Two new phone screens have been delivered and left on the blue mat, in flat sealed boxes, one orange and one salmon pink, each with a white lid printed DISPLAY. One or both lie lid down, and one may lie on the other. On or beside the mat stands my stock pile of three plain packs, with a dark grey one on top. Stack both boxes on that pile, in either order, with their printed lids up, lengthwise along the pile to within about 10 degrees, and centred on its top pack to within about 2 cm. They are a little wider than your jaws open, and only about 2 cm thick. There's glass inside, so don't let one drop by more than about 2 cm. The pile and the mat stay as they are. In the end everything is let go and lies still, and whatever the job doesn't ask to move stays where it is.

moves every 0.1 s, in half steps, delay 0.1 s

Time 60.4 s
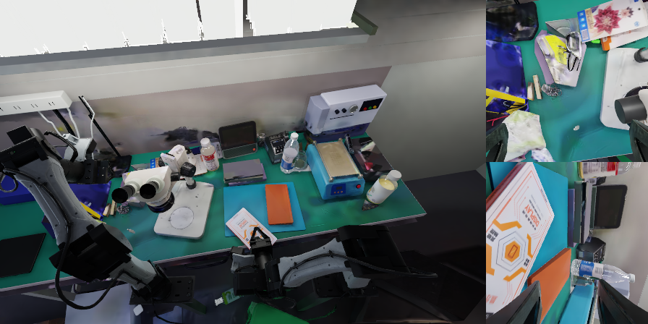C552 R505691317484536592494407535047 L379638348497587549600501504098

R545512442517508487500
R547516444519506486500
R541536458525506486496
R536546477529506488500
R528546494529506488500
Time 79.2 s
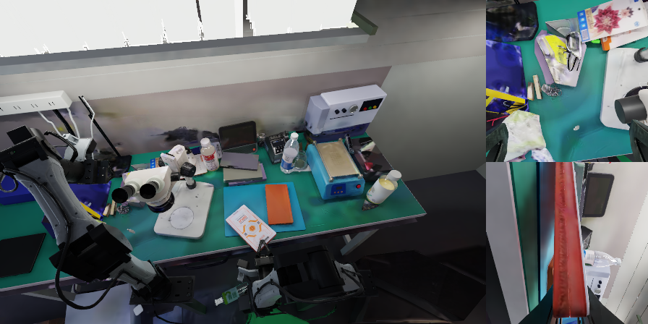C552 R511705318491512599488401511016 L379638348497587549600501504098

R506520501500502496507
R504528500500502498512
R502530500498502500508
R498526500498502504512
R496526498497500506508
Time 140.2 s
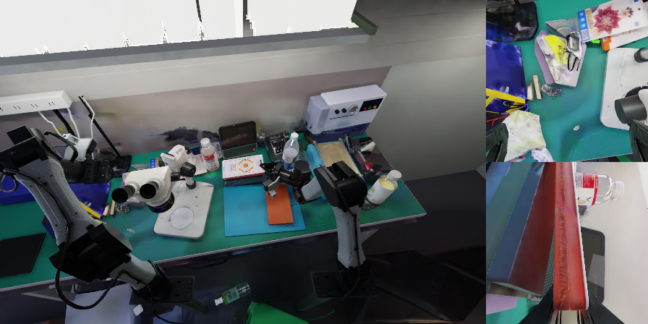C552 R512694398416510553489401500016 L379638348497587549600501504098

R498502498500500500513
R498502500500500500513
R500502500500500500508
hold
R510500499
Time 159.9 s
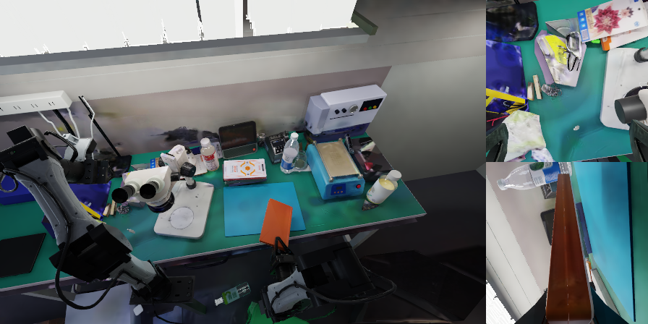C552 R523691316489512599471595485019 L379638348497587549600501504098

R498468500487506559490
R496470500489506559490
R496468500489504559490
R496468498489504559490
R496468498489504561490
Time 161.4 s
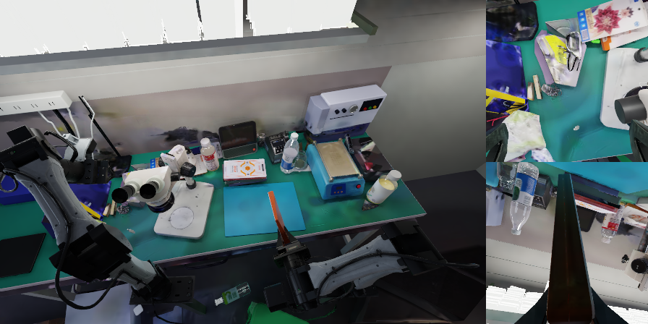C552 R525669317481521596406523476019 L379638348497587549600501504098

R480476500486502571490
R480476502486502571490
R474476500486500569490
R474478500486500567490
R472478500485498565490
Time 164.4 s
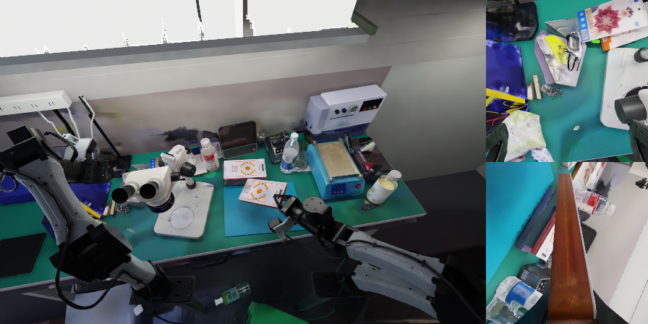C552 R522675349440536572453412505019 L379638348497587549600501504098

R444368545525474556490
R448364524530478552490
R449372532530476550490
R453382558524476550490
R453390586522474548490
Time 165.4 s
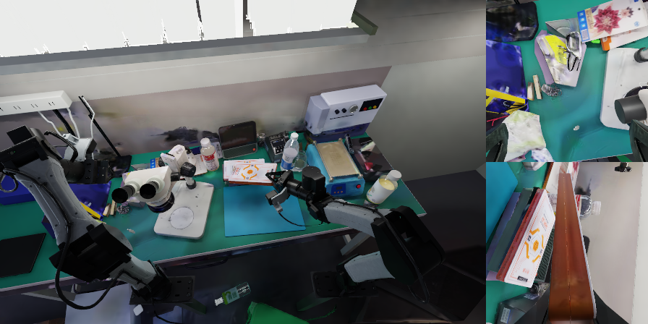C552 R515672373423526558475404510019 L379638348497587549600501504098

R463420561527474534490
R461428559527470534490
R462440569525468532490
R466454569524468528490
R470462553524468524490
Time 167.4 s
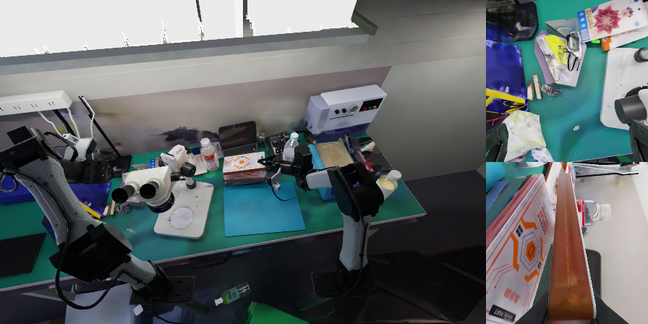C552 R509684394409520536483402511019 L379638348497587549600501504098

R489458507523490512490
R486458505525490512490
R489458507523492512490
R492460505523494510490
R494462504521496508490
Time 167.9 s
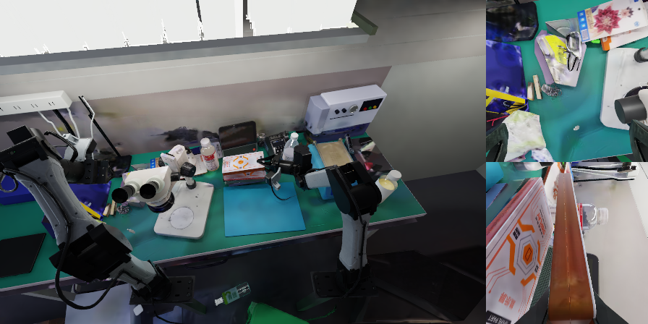C552 R508683394407517533485401508019 L379638348497587549600501504098

R497466506517498507490
R499474506514500505490
R501482506510502503490
R500490504506502501490
R502496502
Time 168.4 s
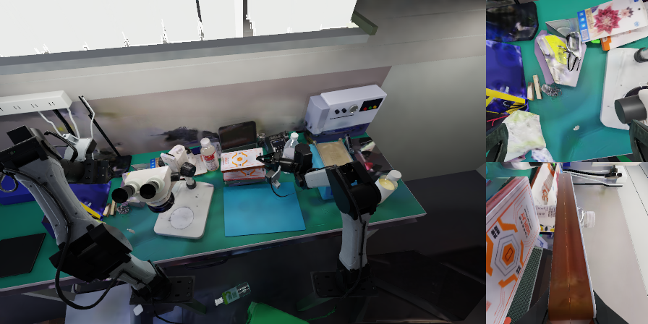C552 R507679395406511532488401500019 L379638348497587549600501504098

R502502502
hold
R502504502
R502504502
hold
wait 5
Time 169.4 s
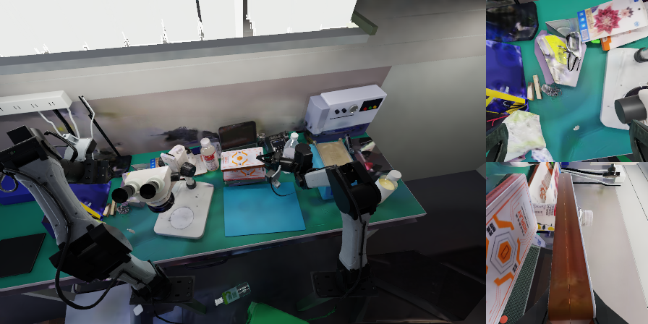C552 R508679395406511533488401500019 L379638348497587549600501504098

hold
hold
R498518500
R494532502
R492546503
R488552503
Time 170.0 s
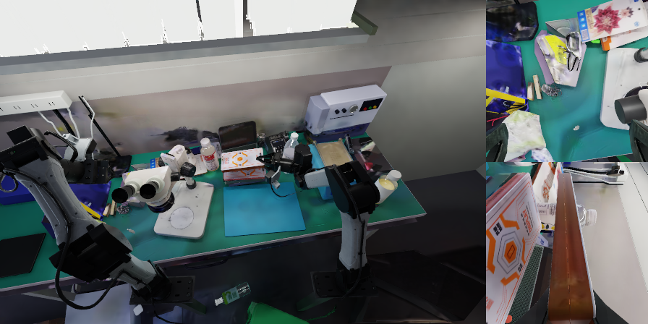C552 R508683396407513533487401502019 L379638348497587549600501504098

R490536501
R490518499506498503490
R492506499508498503490
R492508497506498503490
R492506495
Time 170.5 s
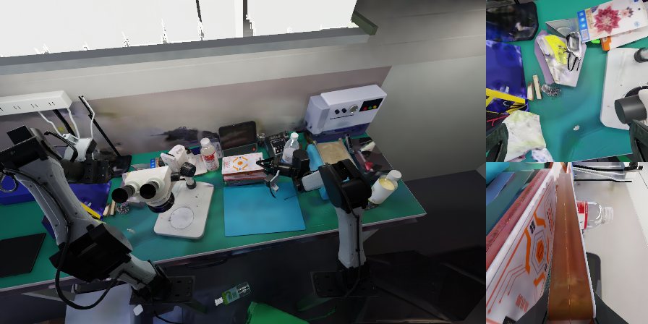C552 R508689397407512534488401502019 L379638348497587549600501504098

R492504495
R492502495502498502514
R492502495
R494502495
R494506495498498500488
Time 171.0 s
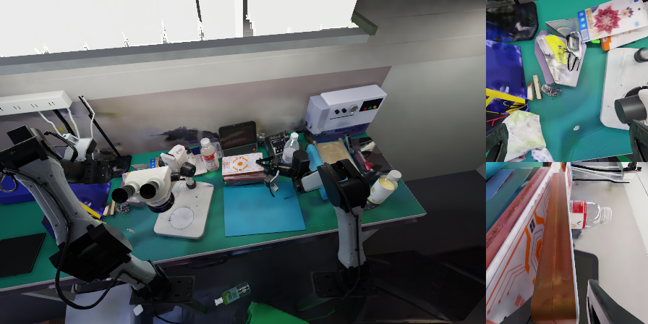C552 R507689397407511534489401499031 L379638348497587549600501504098

R496508494498498500487
R496508494498498500493
R496506494
R496504494
R496502494
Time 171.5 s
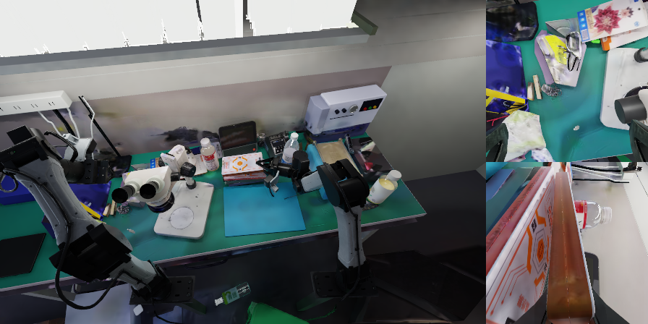C552 R507689397407510534489401500020 L379638348497587549600501504098

R496502494498498498513
R498502496498498498513
R498502496498500498508
hold
R510500495
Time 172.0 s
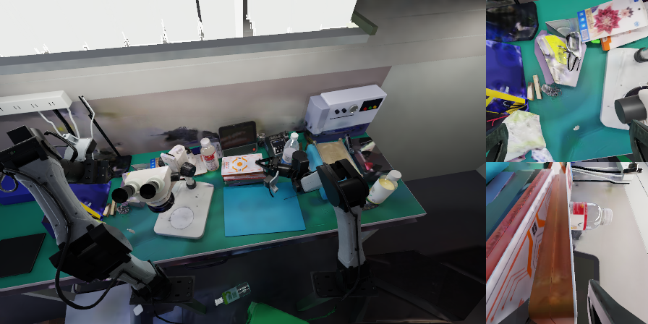C552 R507690396406511534489401500033 L379638348497587549600501504098

R520500496
R528498496
R532494495
R540496495
R546496496
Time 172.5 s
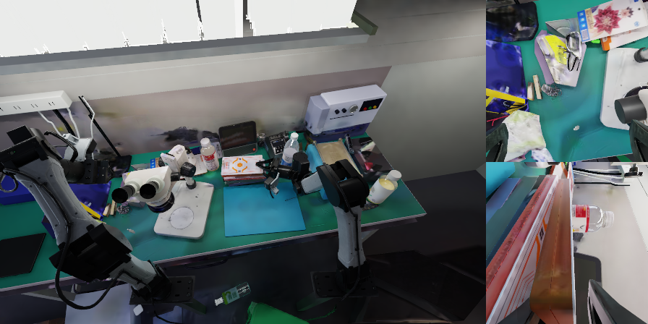C552 R508691395406511532489401501033 L379638348497587549600501504098

R546494496
R544492498
R540488501
R530486503
R530484503
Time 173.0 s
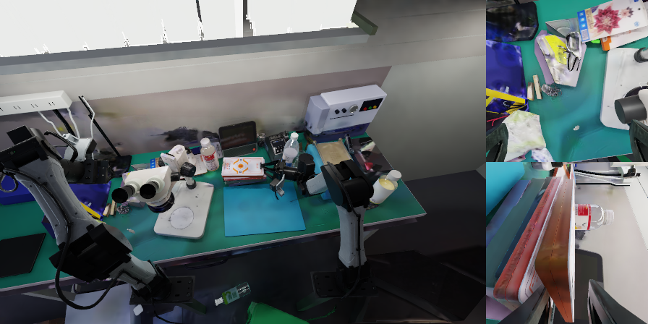C552 R514692393406512532488401502033 L379638348497587549600501504098

R530484501
R532482501
R532480501
R524478502
R518478502
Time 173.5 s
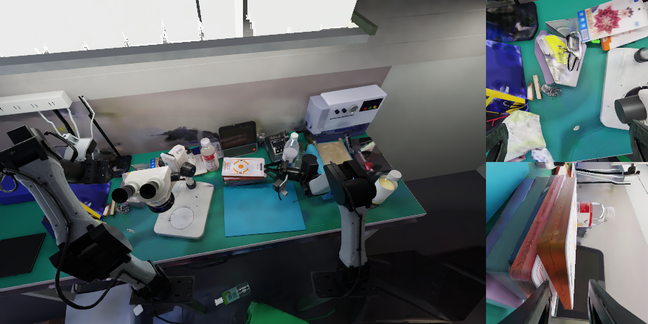C552 R517693393406512533488401503033 L379638348497587549600501504098

R512478503
R512478503506500501500
R512478503
R512478505506500501500
R510478505
R506484503
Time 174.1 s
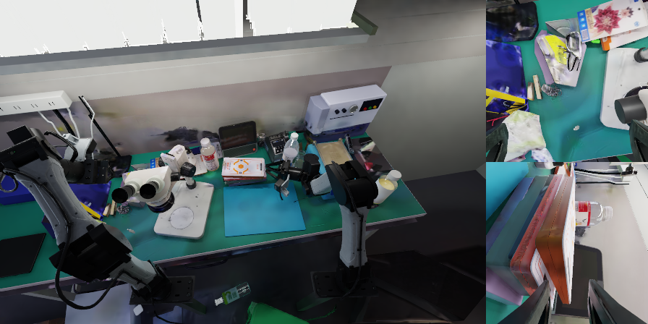C552 R518691393406511533489401501033 L379638348497587549600501504098

R502492502
hold
hold
hold
R502502474
R503502446
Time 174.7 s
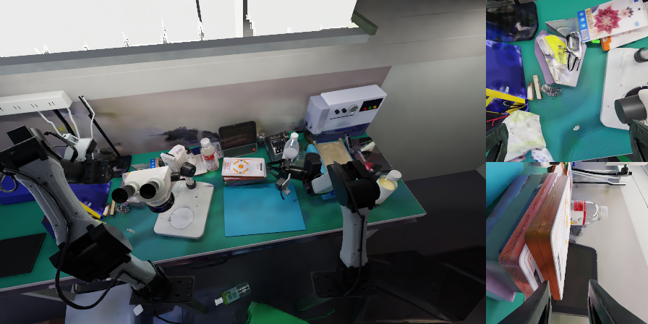C552 R519690393406511532489401500033 L379638348497587549600501504098

R500500424
R491490422
R470486452508502501500
R446488476506502501500
R440492501
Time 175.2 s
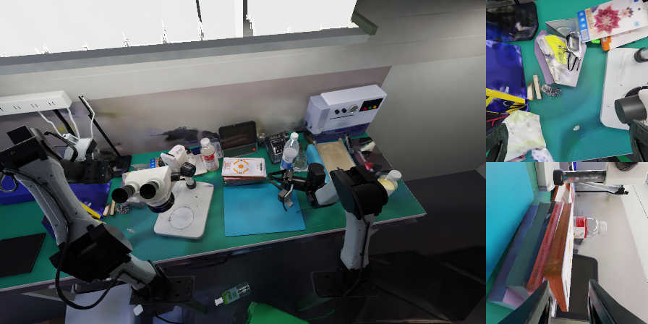C552 R517690379406511531488401501033 L379638348497587549600501504098

R447496514
R468498529500508500500
R481504536498508500500
R489516533494506501500
R490524529492504499500
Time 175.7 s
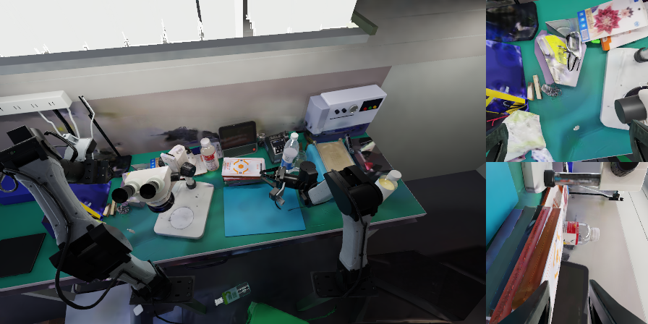C552 R511686382406509532489401495033 L379638348497587549600501504098

R492530529490504499500
R492528529490504499500
R494528521490502499500
R493528513490502499500
R496528500490502499500
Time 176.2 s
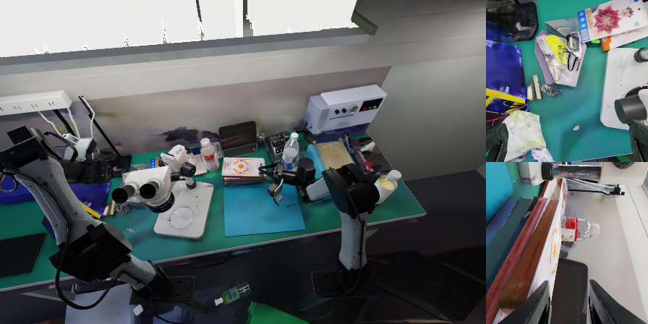C552 R510686386406509532489401495033 L379638348497587549600501504098

R498526494490502499500
R499526488490502499500
R500526482490502499500
R500520480492502499500
R498518480492502499500
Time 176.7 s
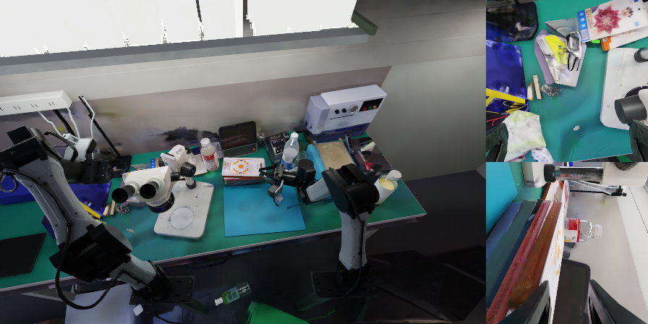C552 R510688384406509532489401496033 L379638348497587549600501504098

R499516486490502499500
R497516492492504499500
R498514496492504499500
R498514496492504499500
R498514496492502499500
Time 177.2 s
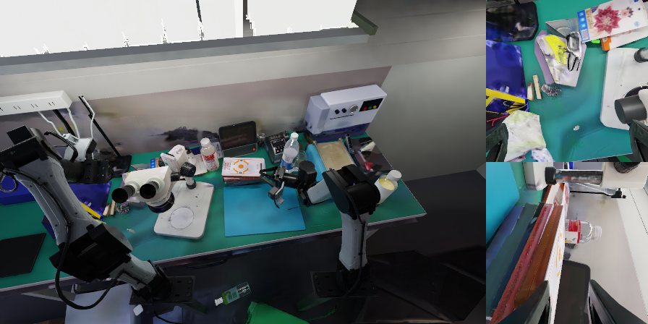C552 R511688383406509533489401496033 L379638348497587549600501504098

R498514496492502499500
R498514496492502499500
R498514496492502499500
R498514496492500499500
R498514496494500499500
R498514496494500499500
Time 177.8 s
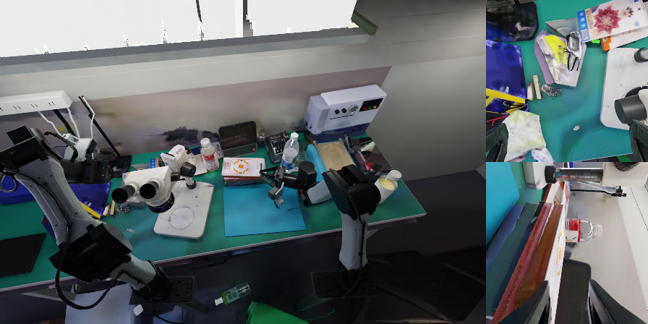C552 R511688383406509534489401497033 L379638348497587549600501504098

R498512496
R498512496
R498512496
R498510496
R498510496
R498510496
R498510498
R500510498
R500510498
R500508498
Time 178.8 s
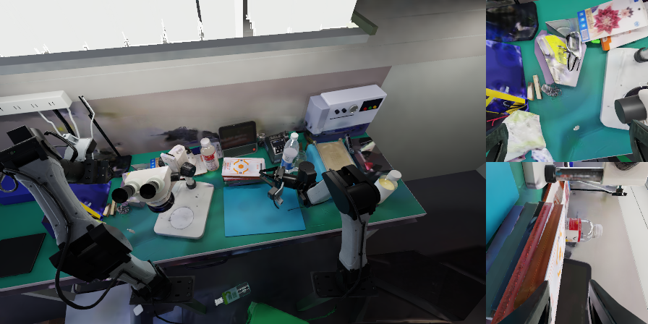C552 R510688383407510534489401498033 L379638348497587549600501504098

R500510498
R500508498
R500508498
R500508498
R500508498
R500508498
R500508498
R501504486
R500502472
R500510472
R498512482
R501492510510502503500
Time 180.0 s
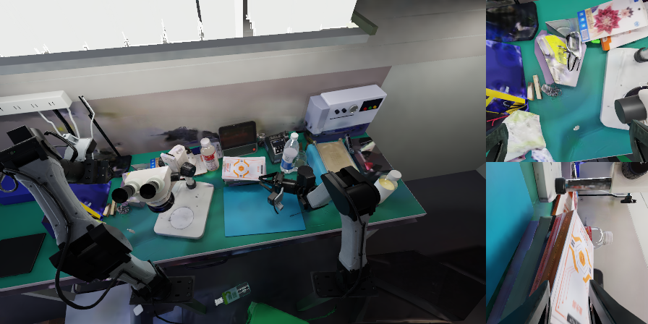C552 R510697375406518530485402511033 L379638348497587549600501504098

R503458536525504508500
R502438548533504511500
R501428556535504513500
R501424558537504513500
R503424556535504511500
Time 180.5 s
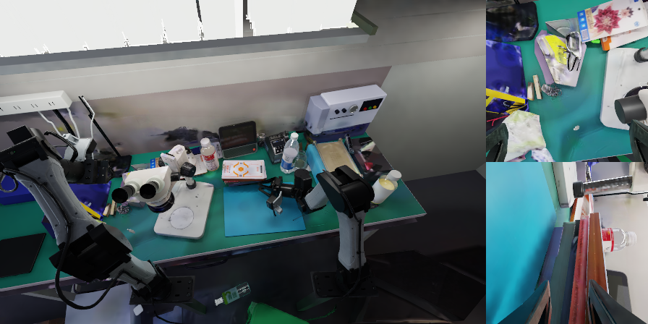C552 R509701376407520530483403515033 L379638348497587549600501504098

R502424548535502511500
R504426550535502511500
R504428552535502511500
R506428550537502511500
R508426546537504511500
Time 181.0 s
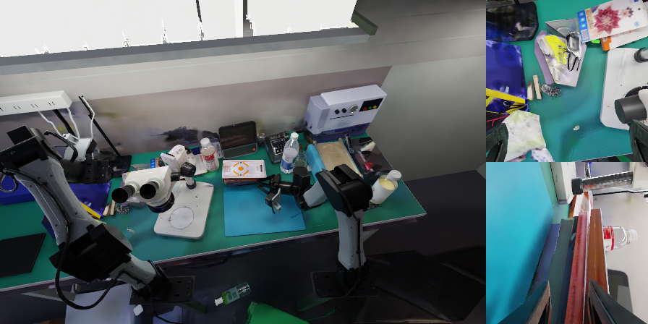C552 R508701379407521529483403516033 L379638348497587549600501504098

R509426541537504511500
R509426541537504511500
R509426541537504511500
R509426541537504511500
R509430535535504511500
R506440524531502509500
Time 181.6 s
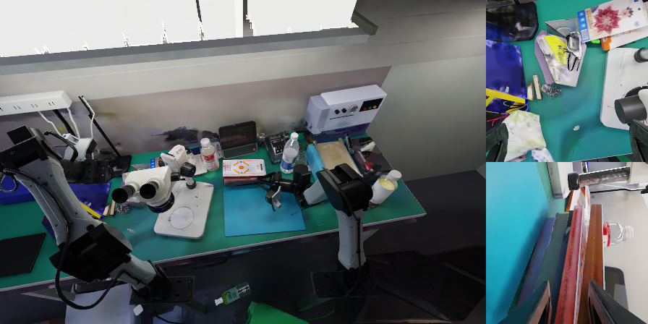C552 R509698383407518532485402512033 L379638348497587549600501504098

R501450512527500508500
R497458508523498506500
R497462506518500504500
R498470504514500505500
R498478502508500503500
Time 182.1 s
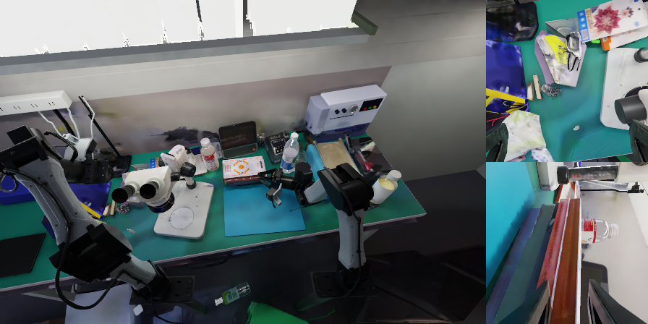C552 R509694384406513533487401503033 L379638348497587549600501504098

R500484502
R500490502
hold
R500506498
R502512498
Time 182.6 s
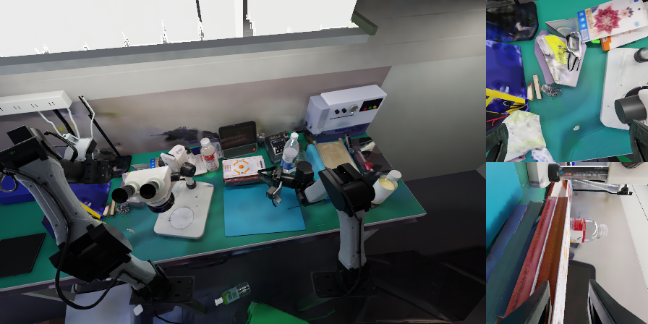C552 R509690385406510533489401498033 L379638348497587549600501504098

R502512498
R500510498
R500510498
R500510498
R500508498
R500506498
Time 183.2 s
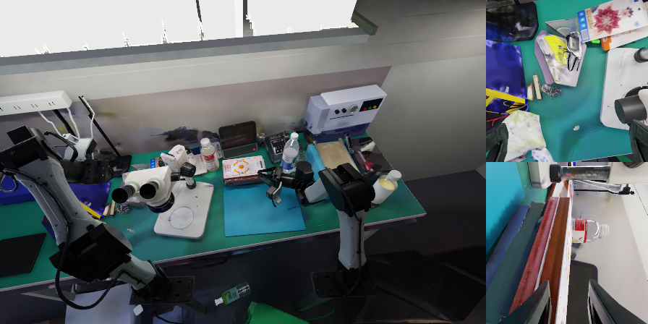C552 R509691384406511533489401500033 L379638348497587549600501504098

R500504498
R500504498
R504500482
R509496463
R520474448502500500515
R528444448506500501515
R534416451508500503527
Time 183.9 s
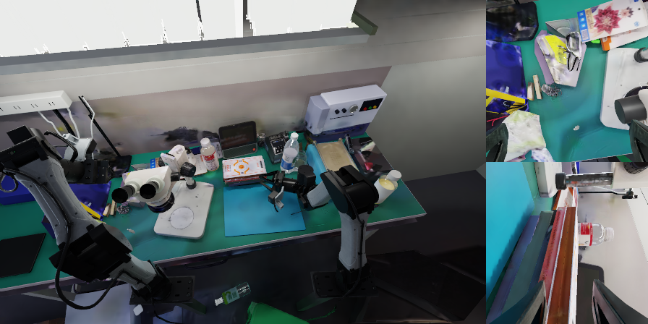C552 R512690377406513533488401503047 L379638348497587549600501504098

R540410452506498501519
R542420450502496500529
R542430446498496498520
R527466458494494497511
R512498471492494497500
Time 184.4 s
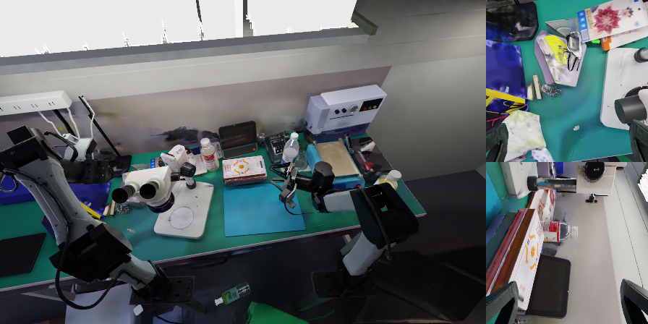C552 R520669370407508536490401496085 L379638348497587549600501504098

R501522484492494497500
R499526490492496497500
R499520492496496496500
R499518494
R499514494
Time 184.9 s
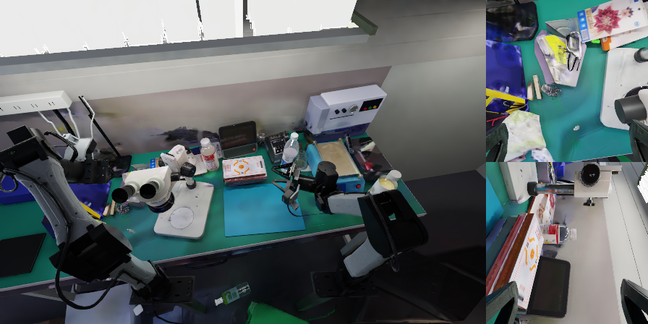C552 R521671368407510534489401500085 L379638348497587549600501504098

R500512496
R500508498
R500504500
hold
hold
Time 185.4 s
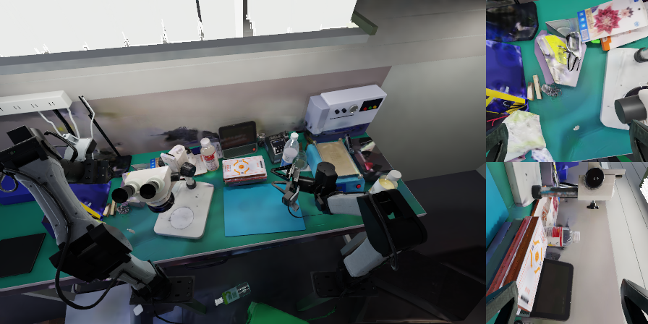C552 R520672368406511533488401500085 L379638348497587549600501504098

hold
hold
hold
hold
hold
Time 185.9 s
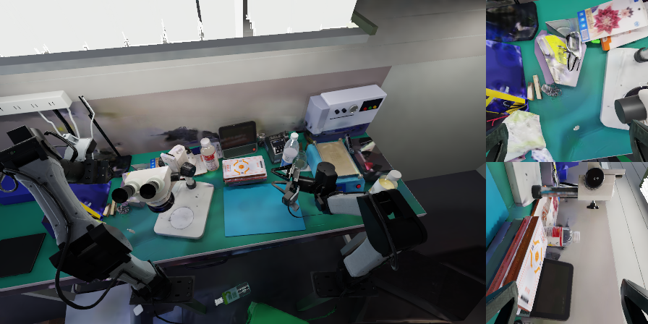C552 R520672368406511533488401500085 L379638348497587549600501504098

hold
hold
hold
hold
hold
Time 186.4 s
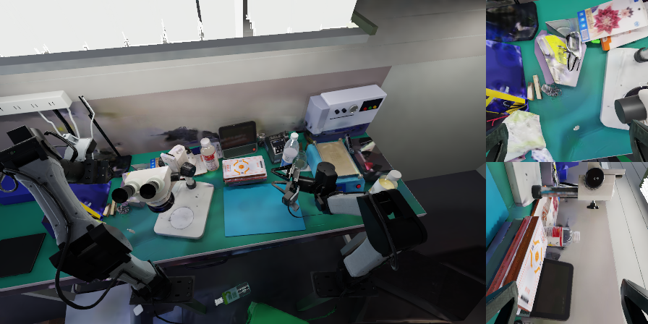C552 R520672368406511533488401500085 L379638348497587549600501504098

done
